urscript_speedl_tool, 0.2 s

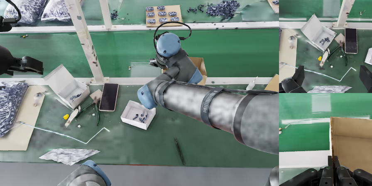R 75 714 636, 1 88 48, 100 3 -8, 4. L -359 445 391, 3 89 45, 100 -2 -2, 88. Camera 851, -4 83 56, 100 5 0

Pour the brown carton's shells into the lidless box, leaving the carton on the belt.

speedl(in_tool([0.146, 0.126, 0.206, 0.13, 0.64, -0.27]), a=5) # right
rq_move(255) # right
speedl(in_tool([0.000, 0.000, 0.000, 0.00, 0.00, 0.00]), a=5) # left
rq_move(0) # left
